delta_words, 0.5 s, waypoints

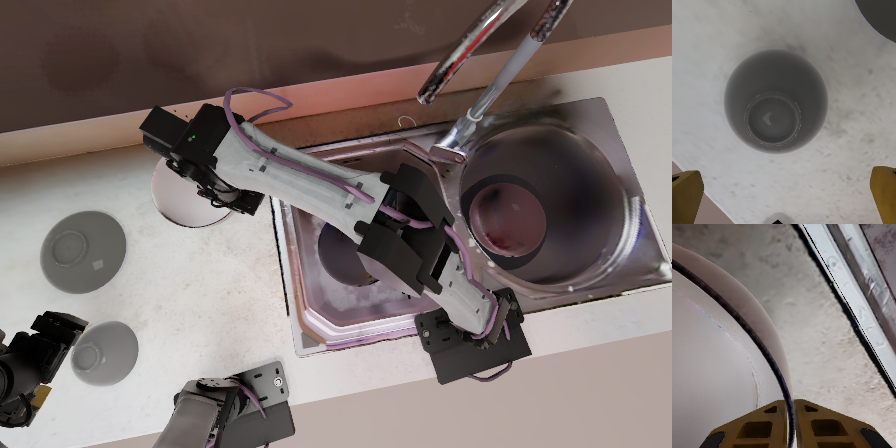R -175 598 187, -14 99 3, 91 14 -38, 4. L -424 562 -82, -15 99 6, 39 0 92, 86. Camera 699, 0 97 23, 100 0 0

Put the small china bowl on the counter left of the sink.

R left 2 up 10 away 4 tipaway 1 tipright 1 open 16 L right 0 tipaway 0 close 1
